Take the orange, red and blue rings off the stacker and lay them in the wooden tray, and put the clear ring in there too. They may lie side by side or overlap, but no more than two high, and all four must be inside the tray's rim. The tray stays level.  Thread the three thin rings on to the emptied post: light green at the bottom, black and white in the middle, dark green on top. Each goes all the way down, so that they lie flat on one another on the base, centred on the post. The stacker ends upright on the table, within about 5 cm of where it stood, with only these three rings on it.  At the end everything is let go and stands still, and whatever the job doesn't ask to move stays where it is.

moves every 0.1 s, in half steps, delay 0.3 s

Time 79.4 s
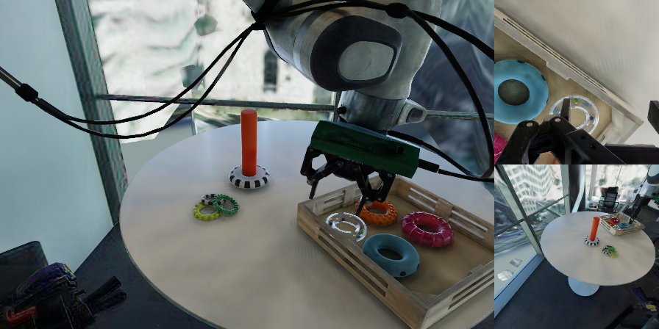C529 R534591372488599505406488530078e446469322

R438494497483440483500
R438494495483440483500
R438492495483440481500
R440492497483440481500
R440490497483440481500
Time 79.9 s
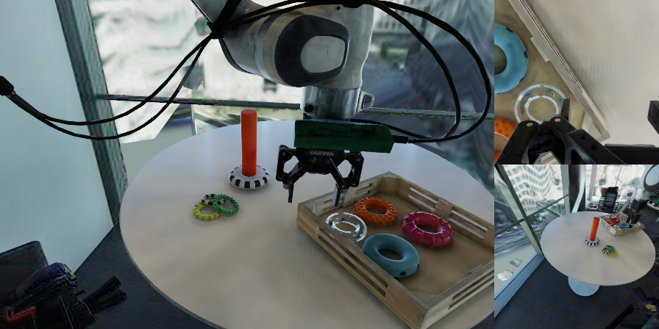C529 R525593376498600493400498498078e440465325

R440490497483440481500
R440490497483440481500
R442490496485440479500
R442490496485440479500
R442488496485440479500
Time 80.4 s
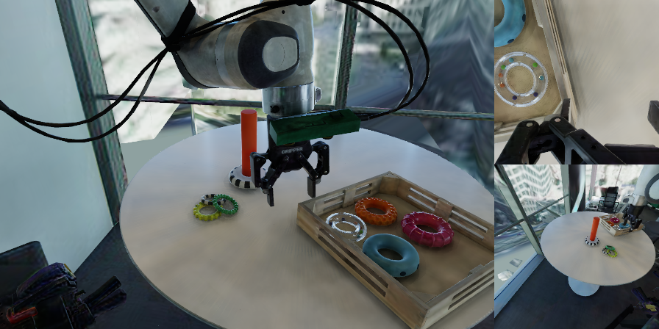C529 R517594381513598487407507464078e434461327

R444488494485442479500
R446488496486442477500
R446488496486444477500
R445488498488446477500
R445488500490446476500
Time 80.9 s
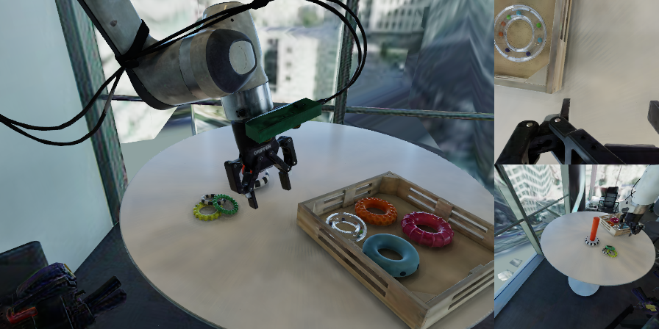C529 R509596384528595487424514436078e429459328

R445486500490448476500
R445488500492448476500
R447486503492448476500
R448486505492448476500
R448486505492450476500
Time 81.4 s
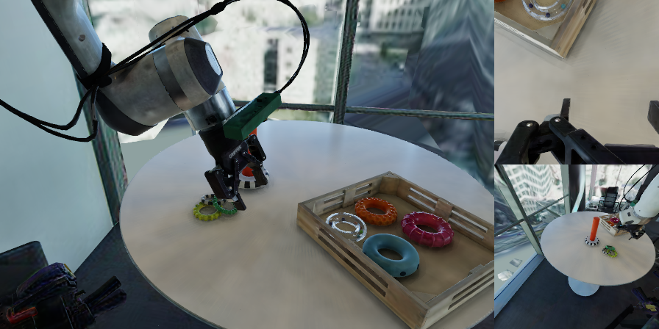C529 R500597388544590494453517414078e424457330

R448486507494450477500
R450486507494450477500
R450486509494450475500
R452486510494448475500
R454484510494448475500
